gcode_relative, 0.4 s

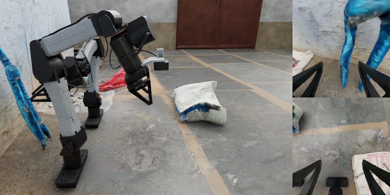R 279 -258 317, 45 0 -89, -1 -100 -1, 98. L -171 -54 243, -89 -36 -27, -36 93 -8, 85. Camera 256 -922 554, 2 94 -35, 100 -3 0

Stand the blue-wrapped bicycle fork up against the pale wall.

T2 G91 G1 X15.5 Y6.0 Z5.9 A-0.1 B0.1 C0.0 S85.8
